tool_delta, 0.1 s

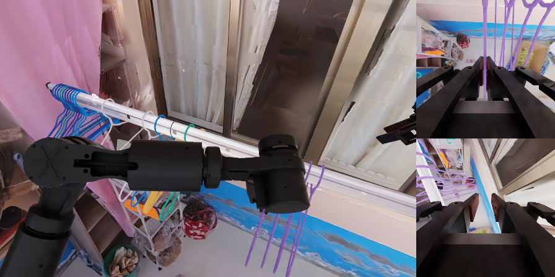R 454 421 464, -14 84 53, 72 -28 63, 27. L 157 612 370, 14 95 28, 90 -1 -43, 5. Camera 2086, 0 68 73, 100 0 0

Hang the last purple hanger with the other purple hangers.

R500500500500500500501 L501501505501503500495
